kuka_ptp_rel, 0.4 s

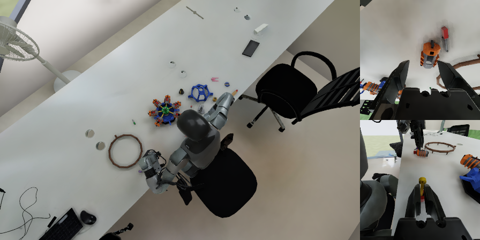R joints -43 -66 101 -13 22 -36 -3, 100 -25 56, 12 94 -33, 99 -13 -1, 6. L joints 8 66 25 -32 80 -91 -27, 138 231 55, 18 -13 -98, 35 94 -6, 58. Camera -76 196 1235, 23 -20 -95, -68 -74 -1

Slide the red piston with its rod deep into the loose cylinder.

R: GRIP(0.0)
L: PTP_REL {A1 0.98, A2 -0.43, A3 0.57, A4 -1.16, A5 3.54, A6 0.25, A7 2.89}
L: GRIP(59.1)
